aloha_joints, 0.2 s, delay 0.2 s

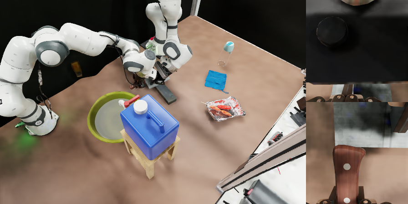R joints 76 43 -10 -89 26 116 -28, 174 94 49, -34 -10 -94, 93 -18 -31, 28. L joints -50 11 12 -149 -75 134 123, 245 182 56, -36 -57 -74, -93 18 31, 0. Camera 842 -366 1004, -41 39 -82, 68 73 0
[-0.875, 0.192, 0.205, -2.602, -1.312, 2.334, 2.155, 0.00, 1.335, 0.759, -0.175, -1.546, 0.453, 2.026, -0.489, 0.31]

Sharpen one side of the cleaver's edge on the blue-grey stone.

[-0.884, 0.158, 0.201, -2.640, -1.315, 2.357, 2.153, 0.00, 1.350, 0.707, -0.174, -1.624, 0.464, 2.076, -0.496, 0.00]
